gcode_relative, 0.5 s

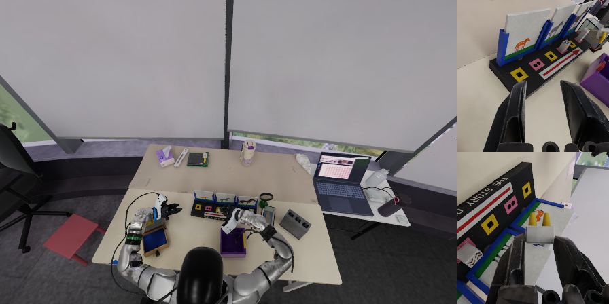R 334 -24 150, 37 74 -56, 18 54 83, 24. L 332 195 150, 52 -76 -38, -69 -64 34, 32. Camera -56 -62 1019, 67 3 -74, 8 -100 3

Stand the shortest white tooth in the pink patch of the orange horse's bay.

T1 G91 G1 X21.6 Y29.0 Z-27.2 A-34.1 B-14.1 C3.9 S0.0
T2 G91 G1 X-0.4 Y9.5 Z-2.3 A-0.6 B-0.4 C2.2 S31.9
